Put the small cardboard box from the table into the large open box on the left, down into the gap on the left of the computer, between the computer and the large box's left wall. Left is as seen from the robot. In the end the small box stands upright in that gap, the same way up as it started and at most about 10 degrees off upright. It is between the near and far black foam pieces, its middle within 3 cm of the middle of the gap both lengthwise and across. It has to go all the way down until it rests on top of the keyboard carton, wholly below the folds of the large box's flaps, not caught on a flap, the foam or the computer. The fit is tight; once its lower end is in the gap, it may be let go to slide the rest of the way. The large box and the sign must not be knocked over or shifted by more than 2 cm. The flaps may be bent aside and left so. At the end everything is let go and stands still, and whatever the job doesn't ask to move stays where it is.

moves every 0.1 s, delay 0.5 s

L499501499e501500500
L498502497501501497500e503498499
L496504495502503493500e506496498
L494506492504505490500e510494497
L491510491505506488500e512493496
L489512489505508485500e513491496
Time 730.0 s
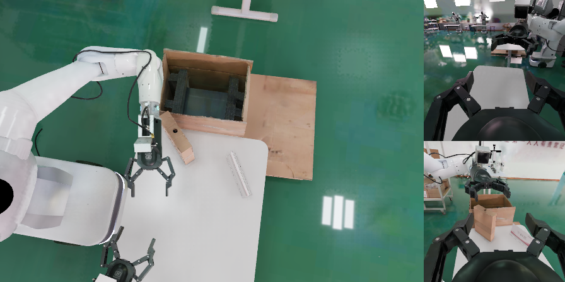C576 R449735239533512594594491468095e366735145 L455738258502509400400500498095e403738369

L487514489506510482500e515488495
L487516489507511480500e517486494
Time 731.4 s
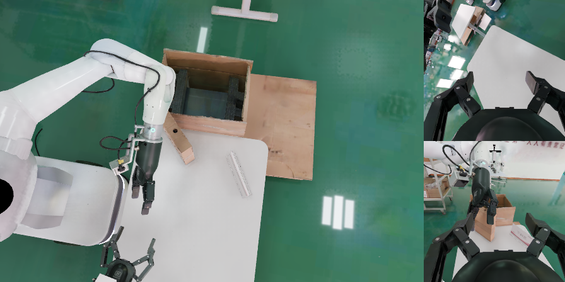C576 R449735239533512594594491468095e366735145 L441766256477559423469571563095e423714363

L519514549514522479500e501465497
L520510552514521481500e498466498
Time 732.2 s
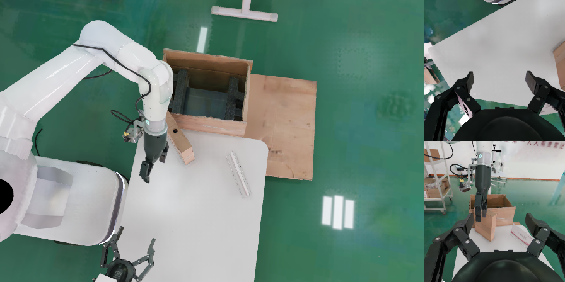C576 R449735239533512594594491468095e366735145 L451780289489592462552538577095e425689361

L511490541510510493500e490481501
L510490535508508495500e492485500
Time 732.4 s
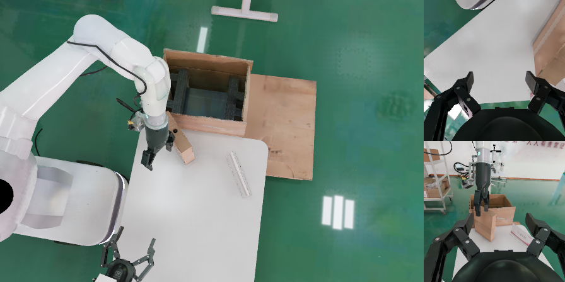C576 R449735239533512594594491468095e366735145 L455779300493596472565526572095e423683361

L508492528507507497500e494488499
L505494520505504498500e496491499
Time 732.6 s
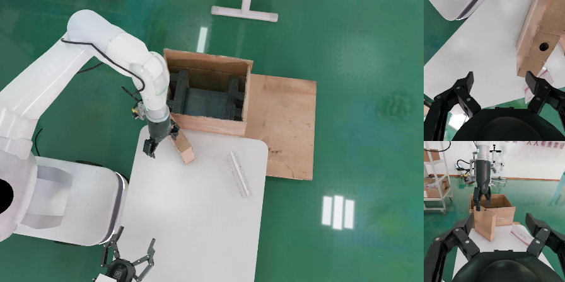C576 R449735239533512594594491468095e366735145 L458778311498598481573514566095e422678361

L503496511503502498500e496495501
L501498505e498498501
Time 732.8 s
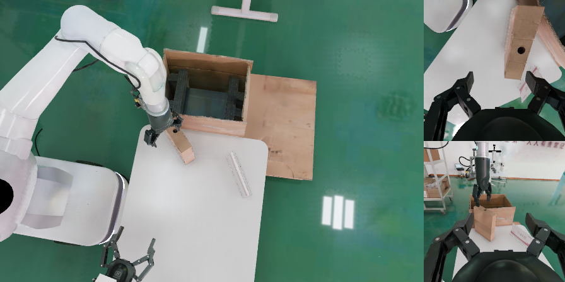C576 R449735239533512594594491468095e366735145 L460776319502599488579506561095e420674361

hold
hold
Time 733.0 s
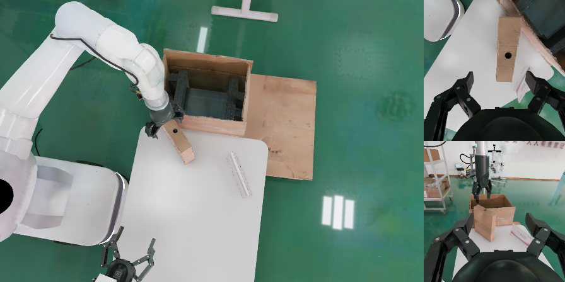C576 R449735239533512594594491468095e366735145 L462774326503600494583501556095e418671361

hold
hold
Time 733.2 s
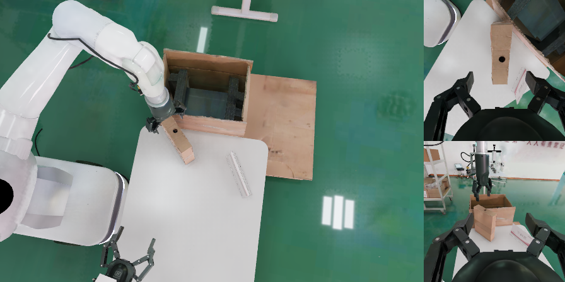C576 R449735239533512594594491468095e366735145 L462774328504600495583499555095e418670361

hold
hold
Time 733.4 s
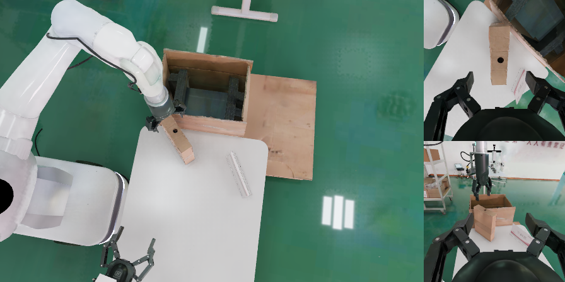C576 R449735239533512594594491468095e366735145 L462774328505600496583499555095e418670361

L501510500500500500494
L502521500500500500494
L501532500499500500485
L501536500499500500488e501509504
L500533500499499500492e502507502
L500532498500500500488
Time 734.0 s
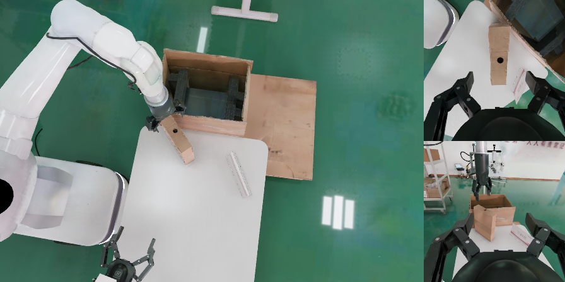C576 R449735239533512594594491468095e366735145 L463775328505600495583498555094e418671361

L501535498500500500490
L499523500500500501493
